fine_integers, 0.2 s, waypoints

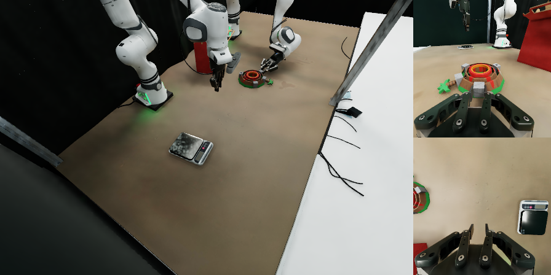R 420 -440 203, 0 1 -100, 13 -99 -1, 35. L 487 65 32, -35 -87 -36, -93 37 0, 31. Camera 811 -1087 771, -37 48 -80, 84 54 -6
41997,-43990,20250,-31256,-2101,-28,3492,48682,6536,3170,11321,-16703,7733,3066

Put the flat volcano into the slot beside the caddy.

41953,-44095,20204,-31340,-2132,-24,3474,48709,6563,4232,11674,-17193,7439,14
